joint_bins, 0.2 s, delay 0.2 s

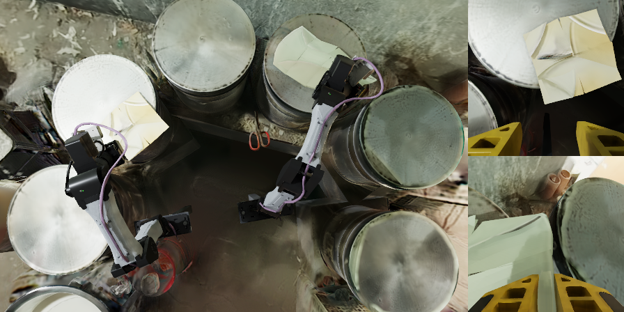R joints -33 111 99 -39 37 8, 363 -552 1023, 10 -78 -62, -84 -40 37, 11. L joints 12 81 103 -86 0 -3, 280 259 1118, 42 9 -90, 25 -97 2, 39. Camera 132 -79 2111, 7 -3 -100, -17 -98 2

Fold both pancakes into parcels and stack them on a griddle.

142 140 156 116 142 122 0 128 128 128 128 128 128 108
